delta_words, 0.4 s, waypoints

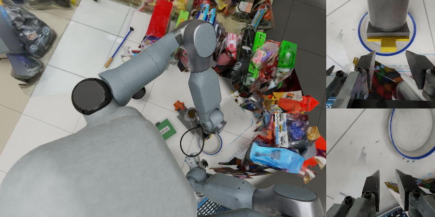R 227 1052 -145, 29 95 14, 85 -32 41, 22. L 276 1004 5, 22 94 -24, 74 0 67, 41. Camera 1191, 0 99 16, 100 0 0

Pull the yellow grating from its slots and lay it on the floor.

R right 0 tipaway 0 open 1 L right 5 down 30 near 8 tipaway 0 close 1
